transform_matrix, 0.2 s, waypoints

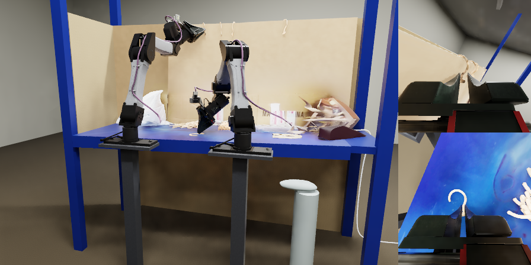R 254 11 19, -35 69 -63, 89 46 0, 6. L 528 75 514, 66 -50 56, -75 -48 46, 19. Camera -1009 -361 268, 94 28 -19, 28 -96 0
right matrix: -0.288 0.890 -0.355 0.254 0.563 0.457 0.689 0.011 0.774 -0.002 -0.633 0.019; gripper: 0.006
left matrix: -0.040 -0.746 0.665 0.528 0.723 -0.480 -0.496 0.075 0.689 0.461 0.559 0.514; gripper: 0.019

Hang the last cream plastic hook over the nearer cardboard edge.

right matrix: -0.286 0.890 -0.356 0.253 0.578 0.456 0.677 0.008 0.764 -0.012 -0.645 0.017; gripper: 0.000
left matrix: -0.053 -0.755 0.653 0.514 0.711 -0.488 -0.506 0.083 0.701 0.438 0.563 0.516; gripper: 0.018
